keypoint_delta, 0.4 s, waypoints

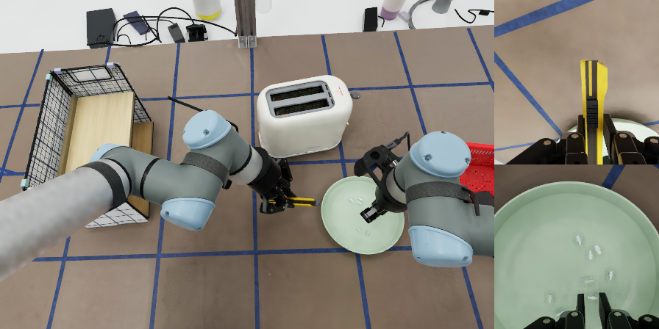R 263 754 223, -1 100 0, 84 0 55, 17. L 58 714 244, 48 87 -15, 30 0 95, 20. Camera 799, -5 90 43, 100 6 0

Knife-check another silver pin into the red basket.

R493519510499500500500500499 L500500501494500479506500518
